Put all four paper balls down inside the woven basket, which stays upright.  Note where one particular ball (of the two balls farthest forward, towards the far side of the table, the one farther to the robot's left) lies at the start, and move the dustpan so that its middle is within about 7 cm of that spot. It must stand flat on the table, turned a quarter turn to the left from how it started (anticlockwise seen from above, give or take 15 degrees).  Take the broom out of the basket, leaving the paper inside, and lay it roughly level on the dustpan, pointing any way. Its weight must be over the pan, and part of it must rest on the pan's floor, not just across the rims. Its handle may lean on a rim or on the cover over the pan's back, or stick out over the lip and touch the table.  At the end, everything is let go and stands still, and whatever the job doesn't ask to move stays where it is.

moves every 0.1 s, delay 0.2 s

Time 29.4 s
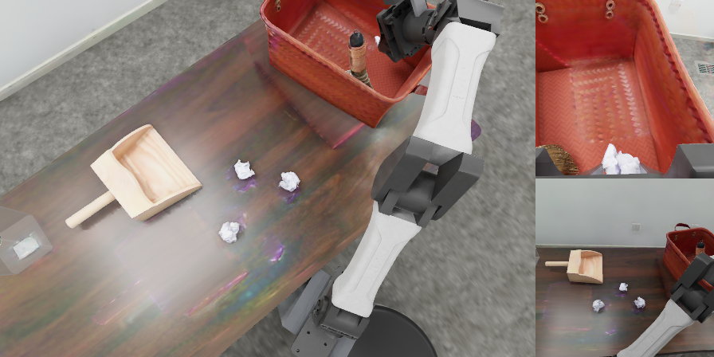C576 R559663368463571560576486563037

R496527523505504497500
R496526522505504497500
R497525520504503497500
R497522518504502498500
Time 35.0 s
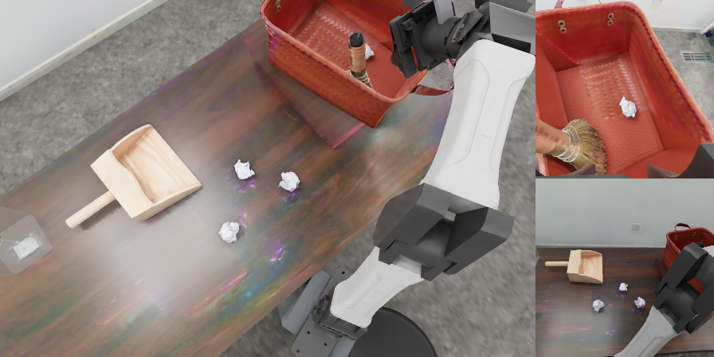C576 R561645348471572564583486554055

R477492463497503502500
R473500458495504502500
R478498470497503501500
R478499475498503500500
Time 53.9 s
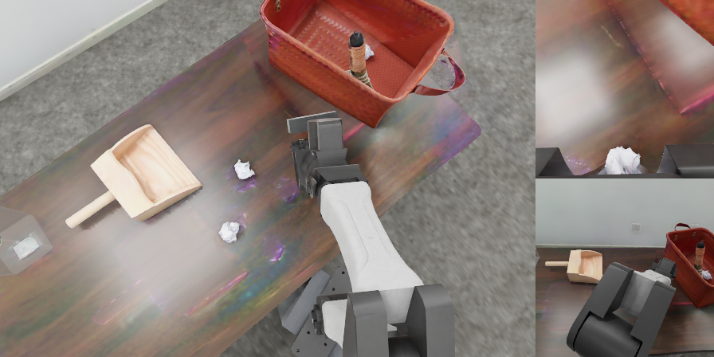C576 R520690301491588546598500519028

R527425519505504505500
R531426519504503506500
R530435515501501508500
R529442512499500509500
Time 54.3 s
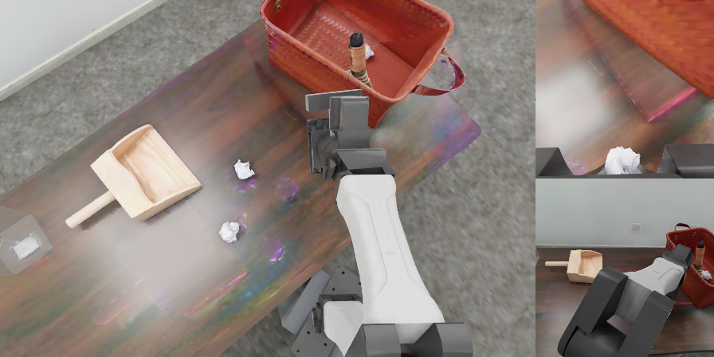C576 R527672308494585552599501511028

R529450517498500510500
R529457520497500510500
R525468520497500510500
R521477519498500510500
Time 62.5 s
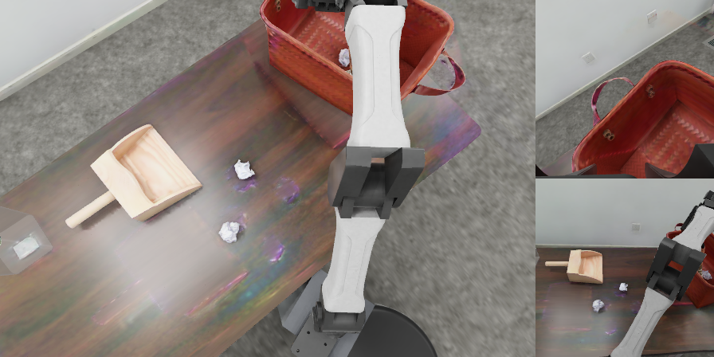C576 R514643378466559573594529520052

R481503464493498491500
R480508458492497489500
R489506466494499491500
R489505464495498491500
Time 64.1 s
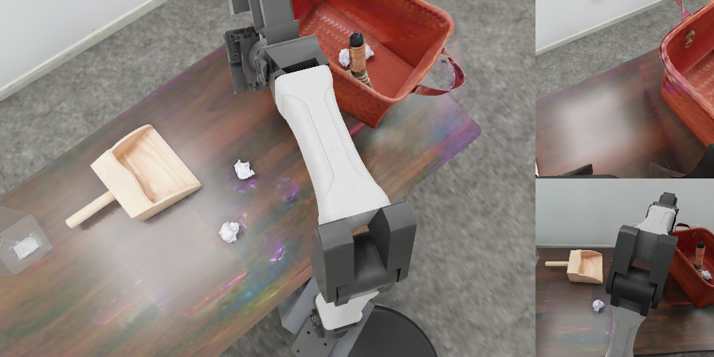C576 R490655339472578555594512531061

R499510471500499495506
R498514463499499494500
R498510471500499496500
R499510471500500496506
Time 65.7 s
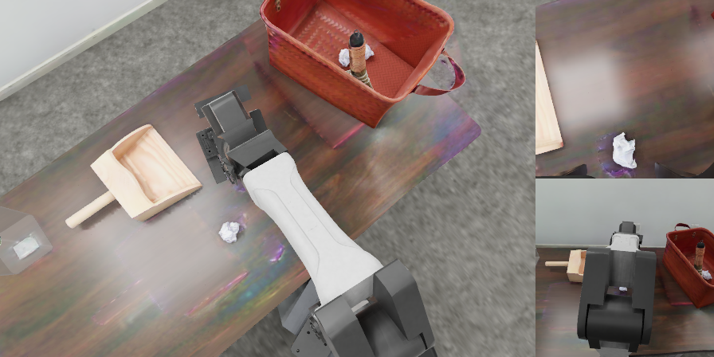C576 R483674304479588543591502540074

R503503489
R503503490500502498500
R503504488
R504503489
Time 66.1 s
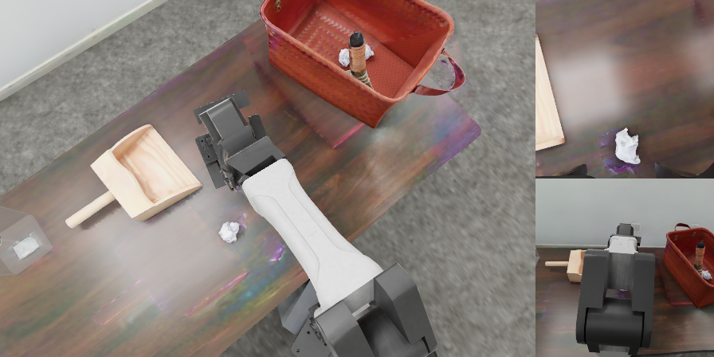C576 R483675302479588543591502541074

R504501492
R505500496
R505499497
R505499497
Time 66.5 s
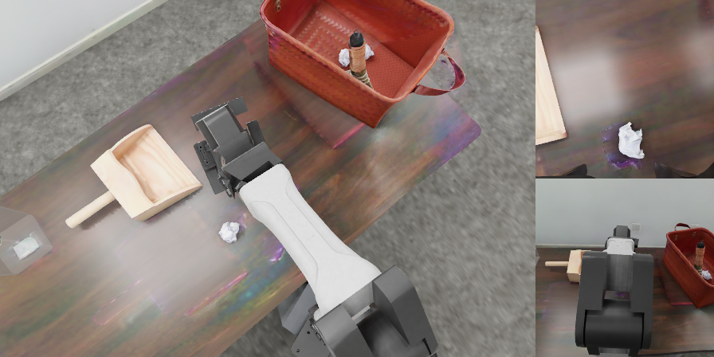C576 R482676300480588542591501541074

R505499497
R504499497
R503500498
R502501498
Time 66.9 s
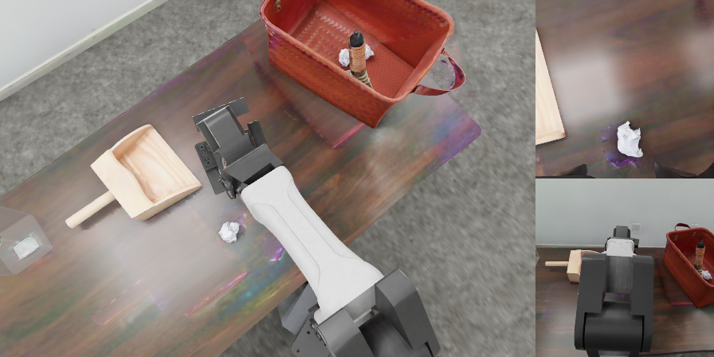C576 R483675299481588544592501539074

R501501499
hold
hold
hold
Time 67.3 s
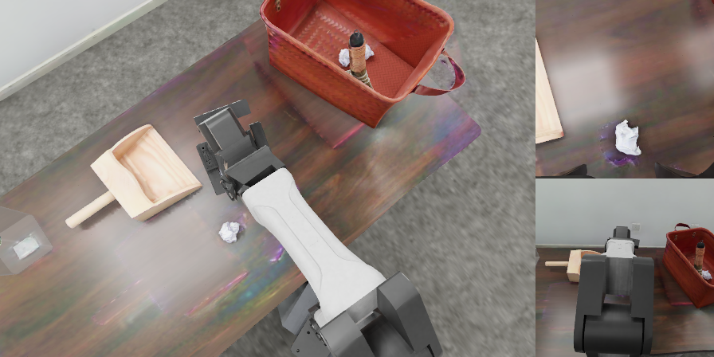C576 R483676299481588544592500539074

R499509502
R498517505
R496525508
R496528510
R496528510
R497524508
R497520508
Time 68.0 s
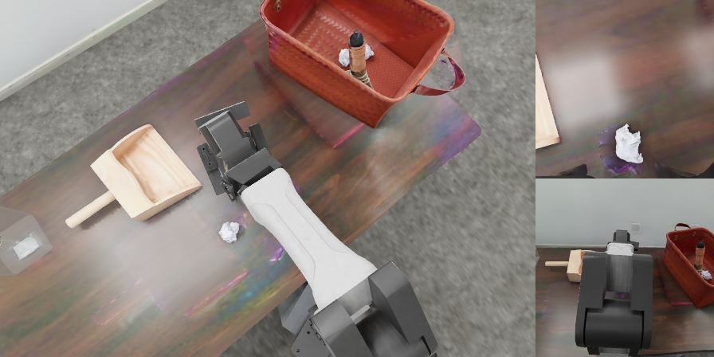C576 R483680300481588544592500539074

R498518508
R499519507
R499520506
R500520505
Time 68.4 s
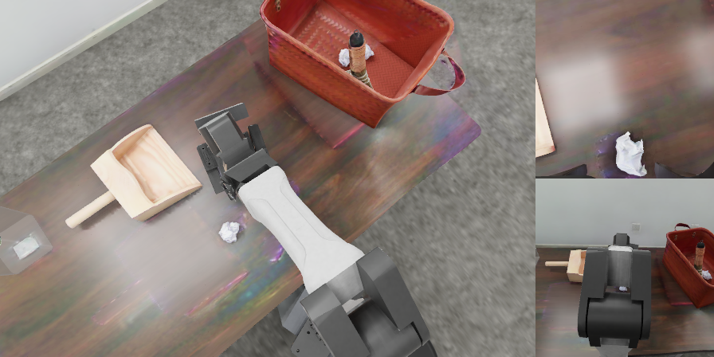C576 R482684302481587545592501539074

R500520505
R501517503498499499500
R501514502498498499500
R501512501498498499500
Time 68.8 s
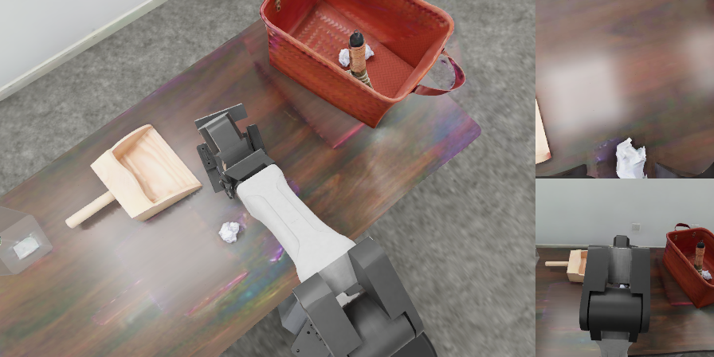C576 R481686303480587545592501539074

R501512501497499499500
R501512501497499498500
R501512500497499498500
R501509501498499499500
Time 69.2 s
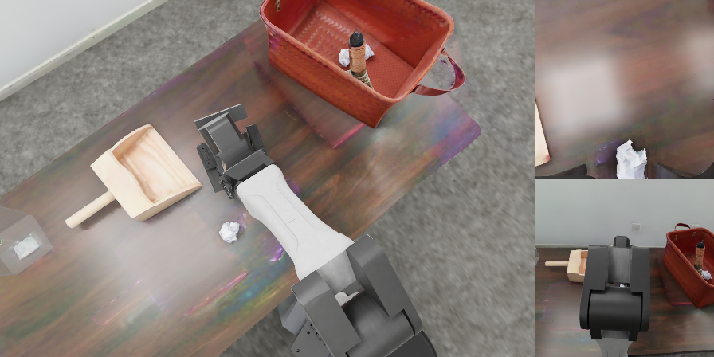C576 R481687303480587545592501539074

R501503502
R500500502
hold
hold
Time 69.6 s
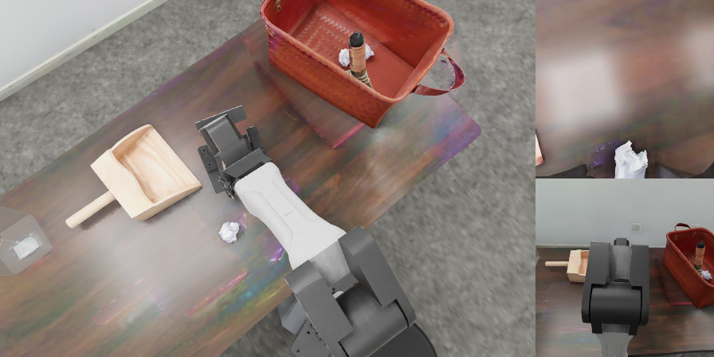C576 R481689303482588544592500539074

hold
hold
R500501500499500500495
R500501499499500500495
R500501499499500500490
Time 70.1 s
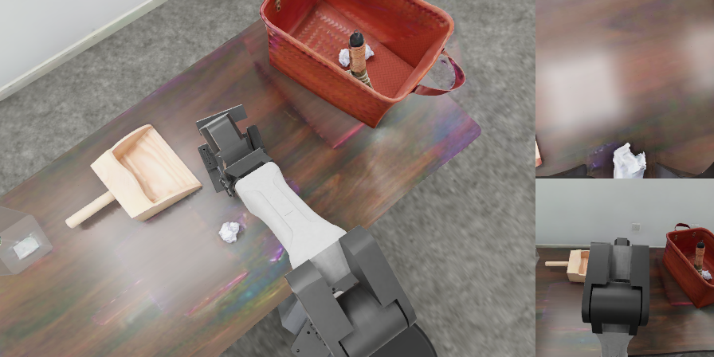C576 R481689303481588544592500539072

R499499499499500500490
R499499499500500500490
R500499500500500500490
R500499500500500500490
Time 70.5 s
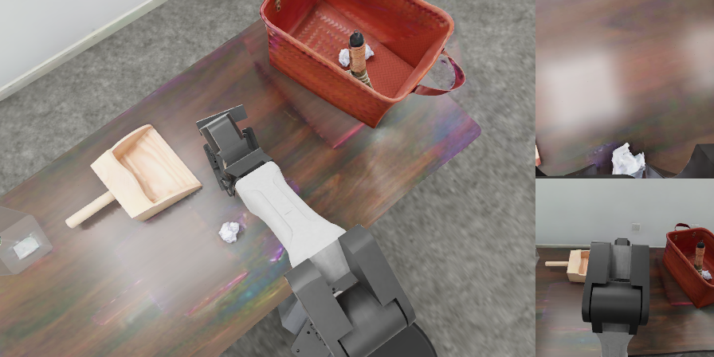C576 R481690303482588544592500539054

R500499500500500500490
R500499500500500500490
R500499500500500500490
R500499500500500500490
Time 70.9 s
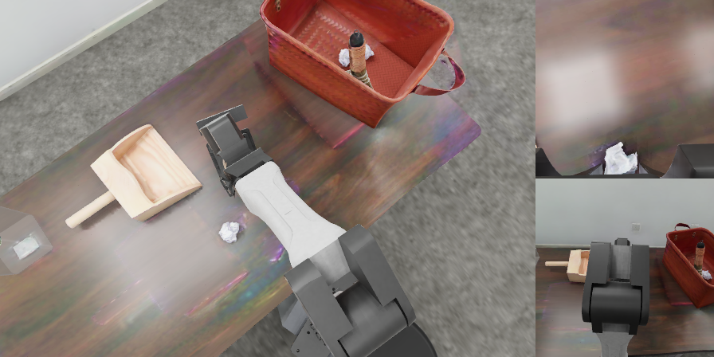C576 R481690303481588544592500539034

R500499500500500500490
R500499500500500500490
R500499500500500500495
R500499500500500500495
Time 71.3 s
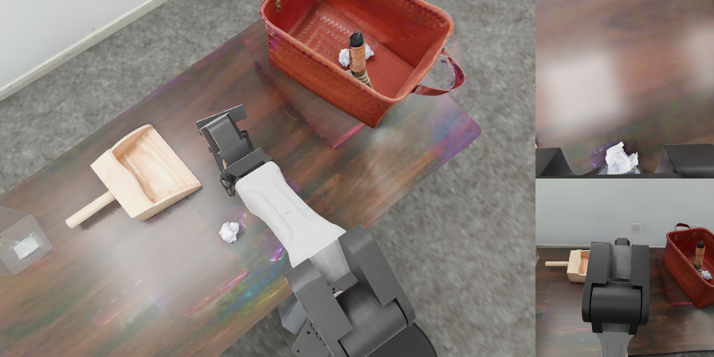C576 R481690303481588544592500539027

R503490499500500500495
R506480498500499500505
R521463501501499500500
R534447504503498500500
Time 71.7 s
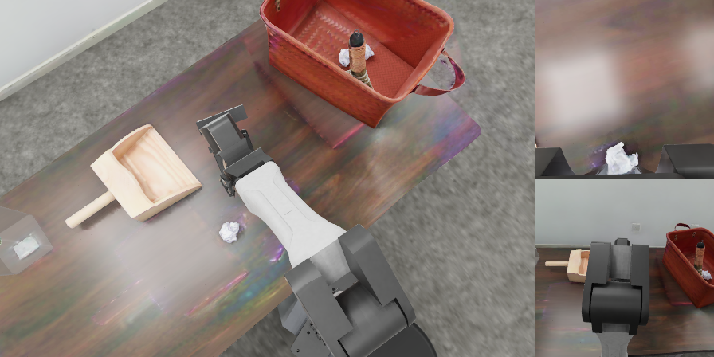C576 R482690303482588543592500539026

R546438510505498500500
R551439512506496499500
R554448510504494498500
R555455506502493497500
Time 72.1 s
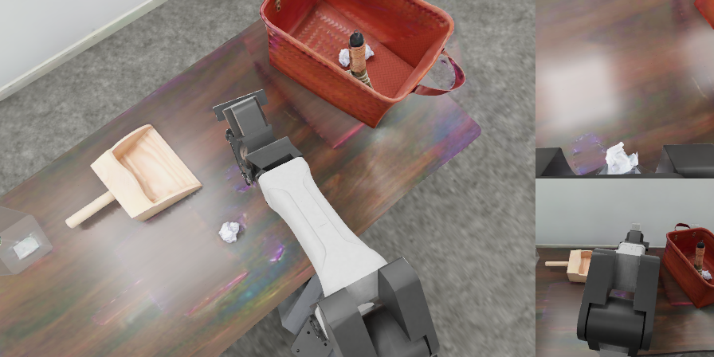C576 R493676307482587547593499537026

R555457505502492496500
R554455507502491497500
R546459506503491497500
R539464506503491498500
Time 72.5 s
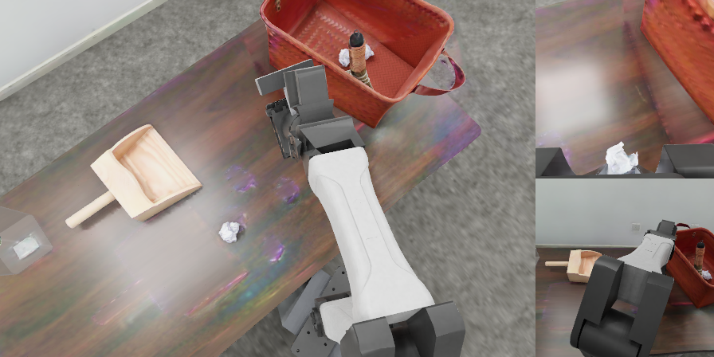C576 R512663313483585550593496537026

R532473503501491498500
R520483499499492499500
R521487503499493499500
R524488506498494499500
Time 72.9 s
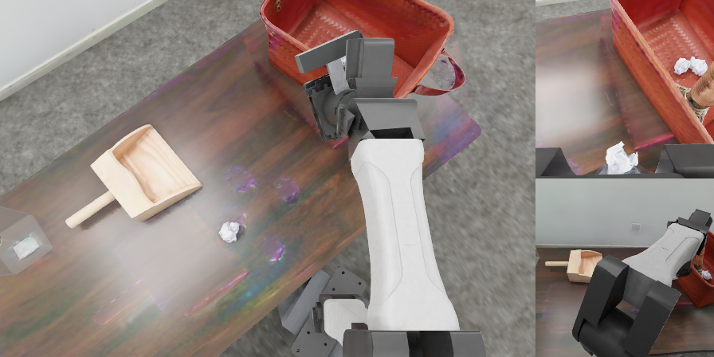C576 R526651318483582555591492541026

R531485510499495499500
R524487508500496499500
R522488509500495499500
R522489511499494499500
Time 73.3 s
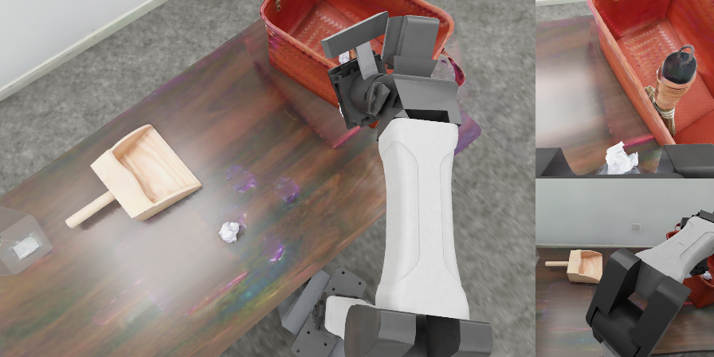C576 R536646322483581555590490543026

R529487517500494499500
R524491512500496498500
R521494513500496498500
R520496517500495499500
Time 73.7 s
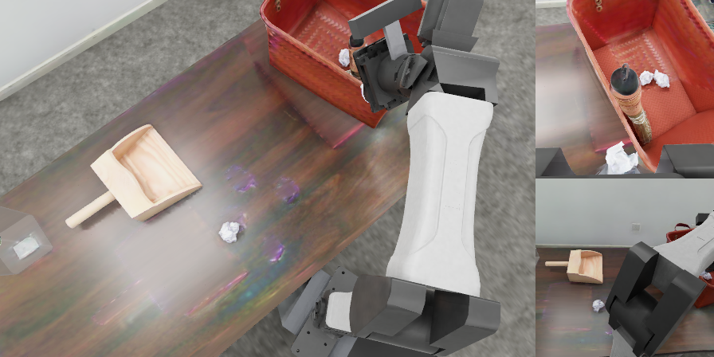C576 R545641328482580557589488545026

R525495525500495499500
R522497518500496499500
R518501519500496498500
R514504521499495498500
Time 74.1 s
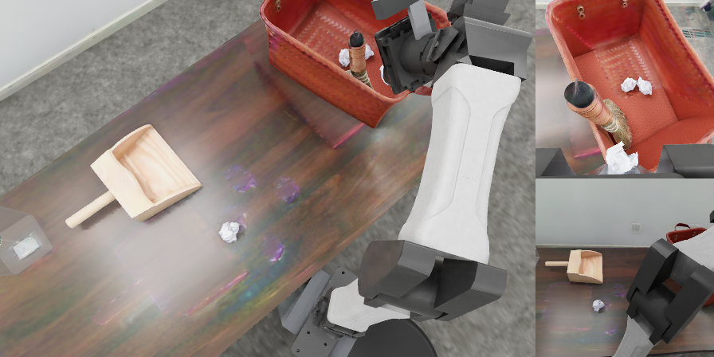C576 R554639336482579559587485547026

R518505531500495497500
R516507523500496498500
R513514521499496497500
R509518522498496496500
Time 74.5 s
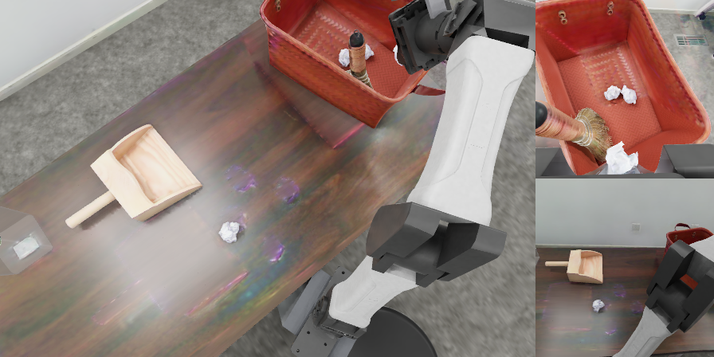C576 R560639345483578560585481549026

R509520532500495495500
R506518525499496495500
R502525522497496494500
R500527522497496493500
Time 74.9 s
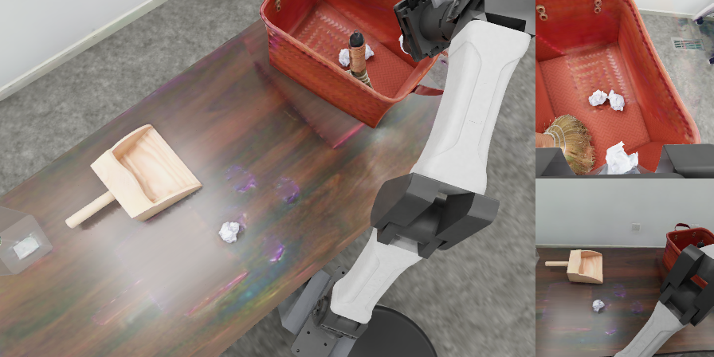C576 R564644354483578561583478552026

R498532526498496491500
R497527521498497492500
R500531520498497491500
R503533521498496490500
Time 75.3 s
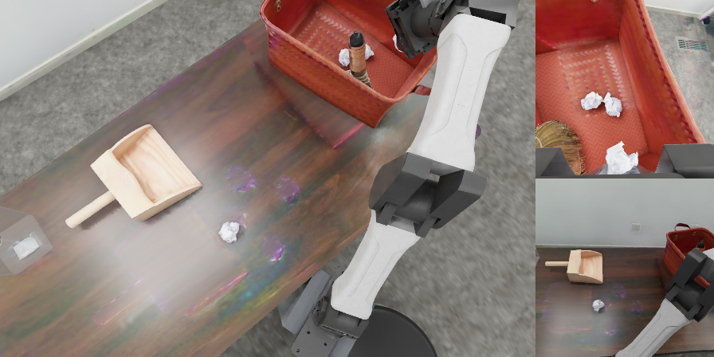C576 R564652360482580558579477556026

R505539524498496489500
R504532521499497490500
R503531517499497490500
R504526515499497490500
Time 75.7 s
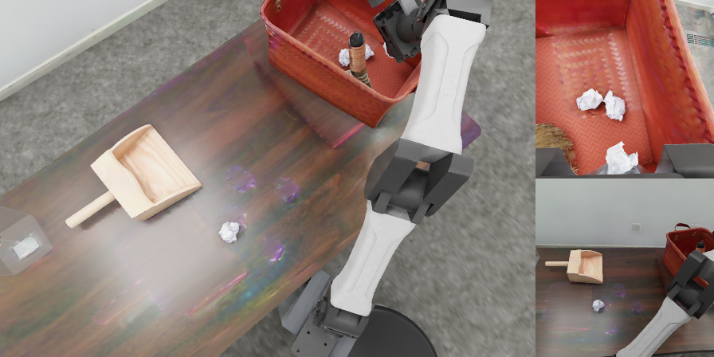C576 R564664364483583553576477561026

R505527514499497491500
R504533512497497492500
R503530510497498493500
R502518510499498493500
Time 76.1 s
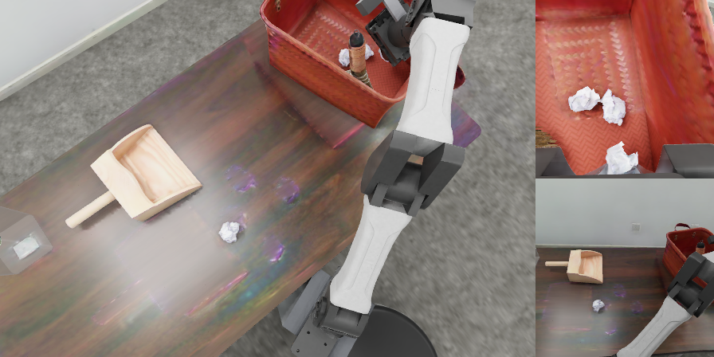C576 R564671366486585550573475564026

R502510510501498493500
R502507511502498493500
R503509511502499494500
R502513509501499494500
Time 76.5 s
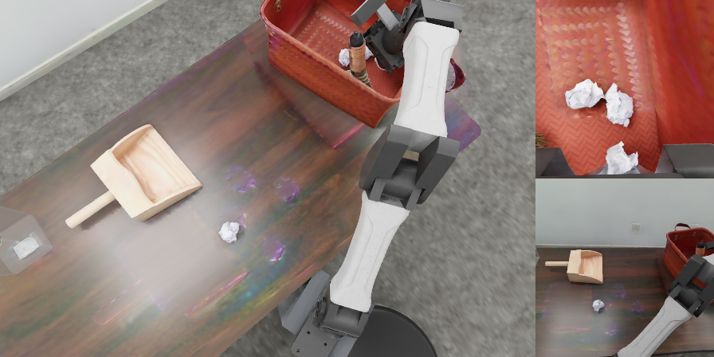C576 R565678367486588546571476566026

R501516508499499494500
R501519506498499495500
R500519505498499495500
R500513505499499495500
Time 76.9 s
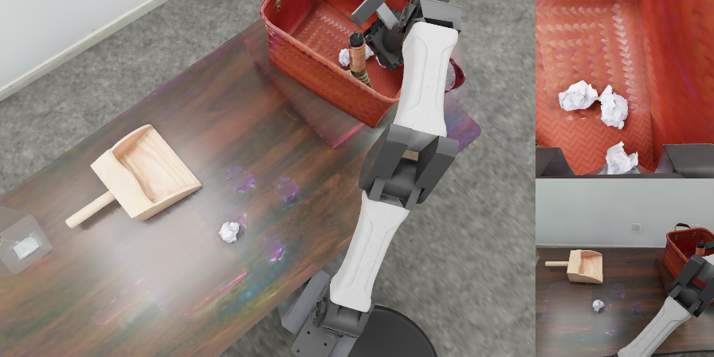C576 R565679368488587547570474567026

R500506506500499495500
R500505506501500496500
R500505506501500496500
R500505506501500496500
